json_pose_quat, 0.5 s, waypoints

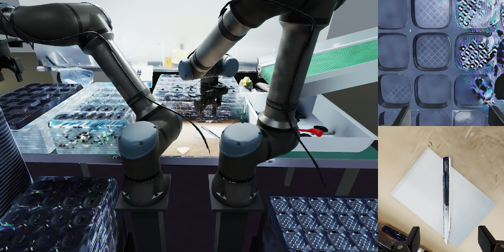R 404 -83 82, 0 0 -100, -55 84 0, 71. L 407 798 251, 0 0 -100, -12 -99 0, 88. Camera -563 -8 560, 88 1 -48, 1 -100 0
{"right": {"position": [0.404, -0.083, 0.082], "rotation": [0.002, 0.286, -0.958, 0.002], "gripper": 0.071}, "left": {"position": [0.407, 0.798, 0.251], "rotation": [0.001, 0.998, -0.059, -0.001], "gripper": 0.088}}

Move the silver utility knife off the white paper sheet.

{"right": {"position": [0.383, -0.098, 0.028], "rotation": [0.002, 0.285, -0.958, 0.002], "gripper": 0.032}, "left": {"position": [0.407, 0.799, 0.251]}}
